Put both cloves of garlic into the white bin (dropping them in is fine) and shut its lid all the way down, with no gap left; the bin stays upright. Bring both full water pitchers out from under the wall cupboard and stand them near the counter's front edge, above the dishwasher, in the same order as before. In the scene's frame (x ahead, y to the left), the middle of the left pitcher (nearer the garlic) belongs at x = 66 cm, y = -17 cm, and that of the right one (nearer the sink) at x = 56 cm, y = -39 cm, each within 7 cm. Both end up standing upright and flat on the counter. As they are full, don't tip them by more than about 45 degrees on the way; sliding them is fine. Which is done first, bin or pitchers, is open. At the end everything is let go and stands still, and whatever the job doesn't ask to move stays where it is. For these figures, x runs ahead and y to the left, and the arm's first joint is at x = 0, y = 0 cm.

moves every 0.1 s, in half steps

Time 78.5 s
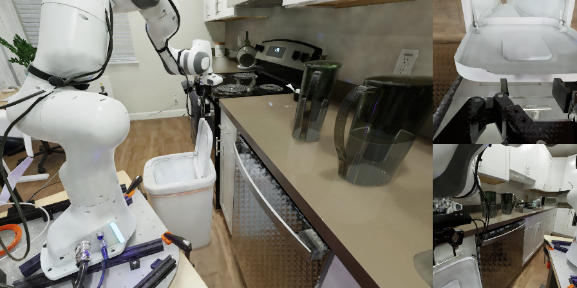C529 R486601498502600503476498597055e442479400

R570536527493496504500
R558558525493496504500
R549578521493494504500
R527598515493494504500
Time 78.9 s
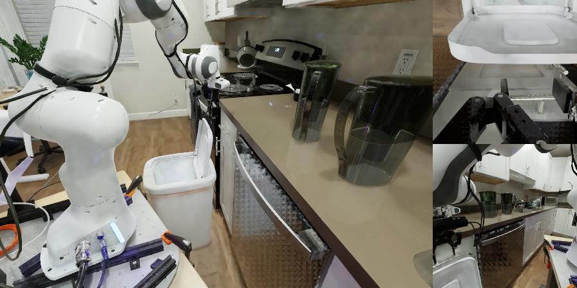C529 R494607500501600501476499597055e446484405

R511608512496496505500
R503586514
R487562510
R470538508
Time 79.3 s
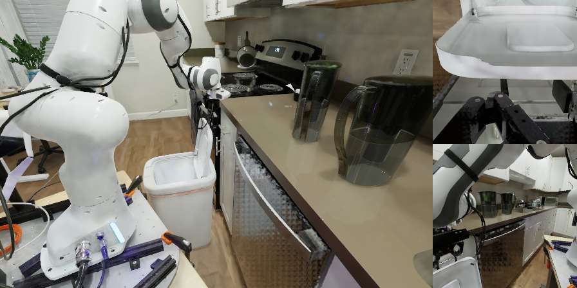C529 R493618500500600499476501597055e447490409

R444516499
R421506490
R404500476
R416494474
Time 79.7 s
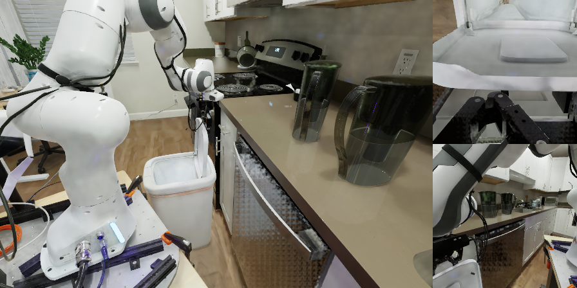C529 R484620500500600500475500597055e445488409

R415494468
R415496463
R408500460
R423500466
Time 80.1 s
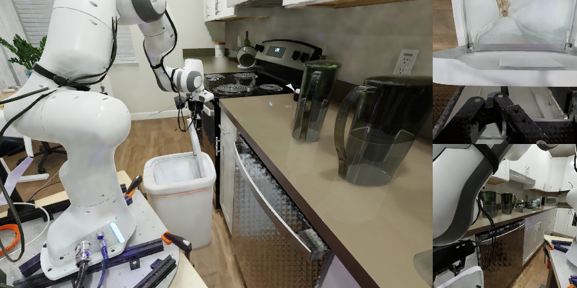C529 R472620497499600500475500597055e440484407

R420508465
R419514463
R412520463
R428516467
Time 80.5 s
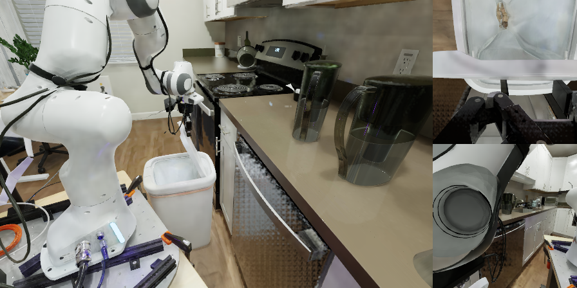C529 R460622494499600500475500597055e436482406

R428522467
R432526470
R435528470
R441528474
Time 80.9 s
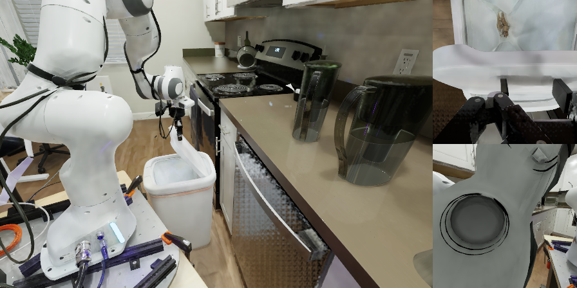C529 R450626491499600500475500597055e432481406

R456520479
R467518482
R473516485
R477516488
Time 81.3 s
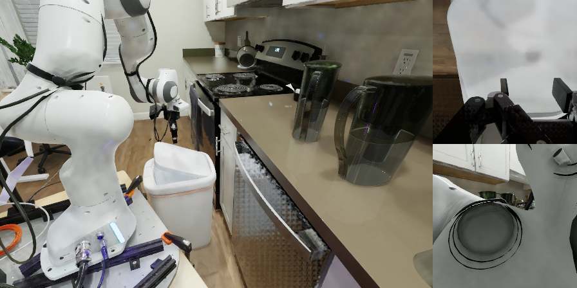C529 R444628489499600500475500597055e430481406

R478516490
R479516491
R479518491
R481518490
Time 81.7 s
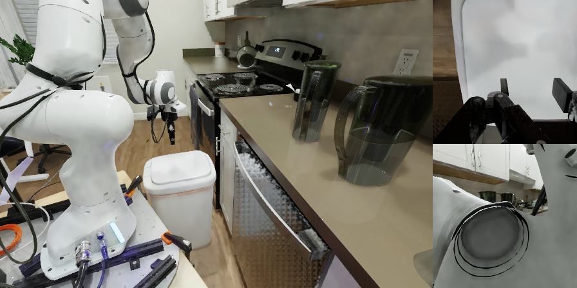C529 R441629488499600500476499597055e429481406

R482520492
R485518495
R491514496
R495514499
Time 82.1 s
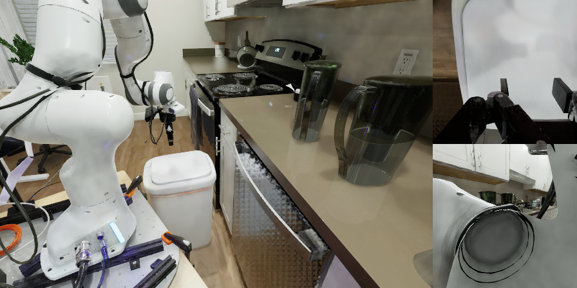C529 R440630487499600500476499597055e429481406

R497512499
R497512499
R497512499
R497512499
R497512499
R497512499
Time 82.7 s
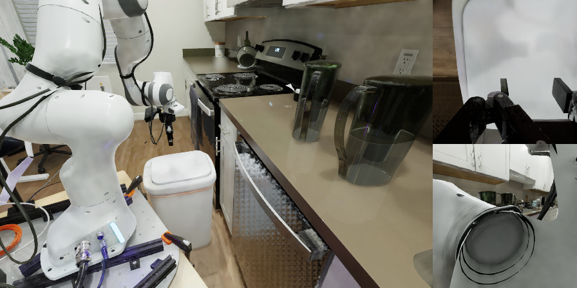C529 R439631487499600500475500597055e429482406

R497510499
R500506500
hold
hold
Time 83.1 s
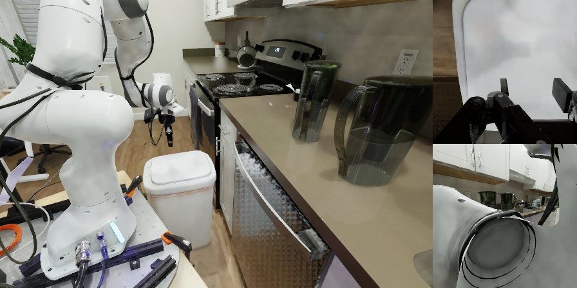C529 R439632486500600500475500597055e429482407

R504498502
R504498502
R504498502
R502498503
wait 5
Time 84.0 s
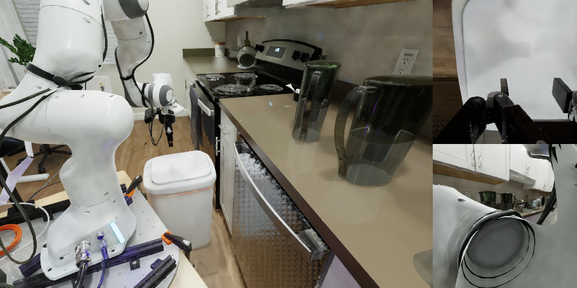C529 R439632487500600500475500597055e429482407

hold
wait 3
R506482490
R512462484
R520430470
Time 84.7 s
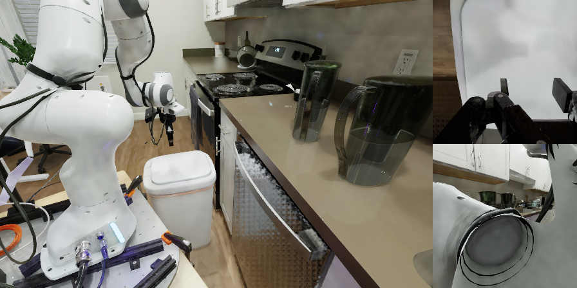C529 R440630487500600501475499597055e429481406

R527402455
R526396444
R523400439
R513430446496496500500
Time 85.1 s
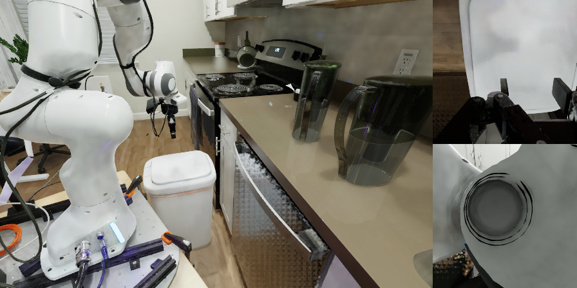C529 R445618485500600502476498597055e430475398

R504458454496494500500
R500480463496494500500
R498492469496496500500
R499496473
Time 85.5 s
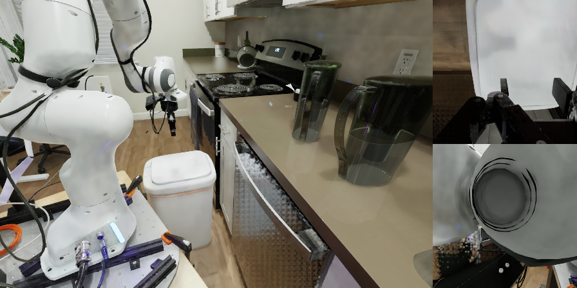C529 R445615483500600501476499597055e430472395

R498494476
R499494478
R499492478
R499492478
R499492478
R499492478
R499492478
R498492480
R498492485
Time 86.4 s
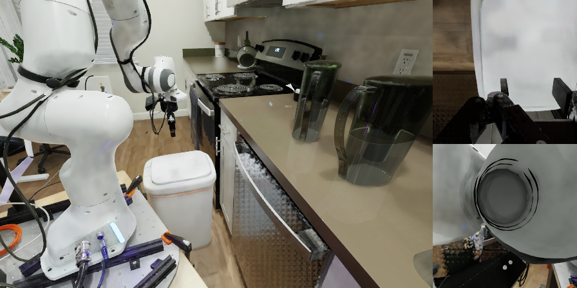C529 R445615481500600500475500597055e430472394

R498494492
R498496497
hold
hold
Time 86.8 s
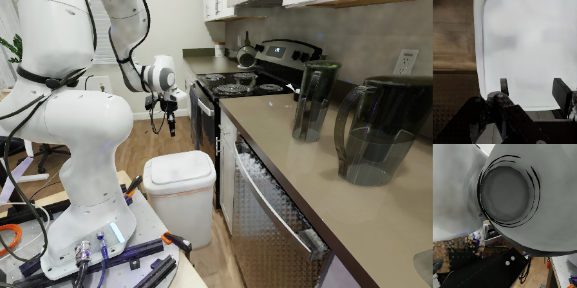C529 R445614480500600500475500597055e430471393

hold
R497502502
R497502502
R497502502
hold
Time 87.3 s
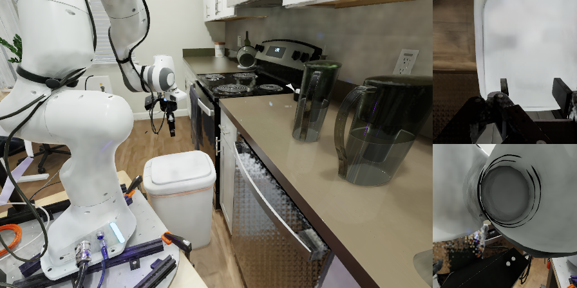C529 R445614480500600500474500597055e429471393

hold
hold
hold
hold
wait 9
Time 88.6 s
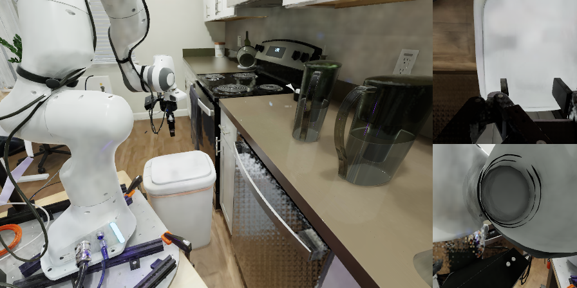C529 R445614480500600500475500597055e429471393

done
